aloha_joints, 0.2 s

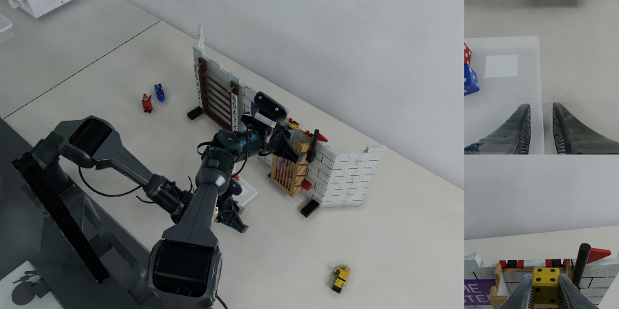R joints 35 87 -65 -65 35 80, 417 -163 289, 90 -5 -44, -5 -100 0, 20. L joints -70 133 -89 57 46 -105, 303 -105 23, 68 -3 -73, -5 -100 -1, 20. Camera -108 -512 1010, 43 43 -79, 70 -71 -1
[-1.221, 2.324, -1.549, 0.991, 0.812, -1.838, 0.20, 0.608, 1.520, -1.128, -1.142, 0.616, 1.400, 0.20]

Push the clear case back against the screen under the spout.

[-1.221, 2.324, -1.549, 0.991, 0.811, -1.839, 0.18, 0.608, 1.520, -1.128, -1.143, 0.616, 1.400, 0.00]
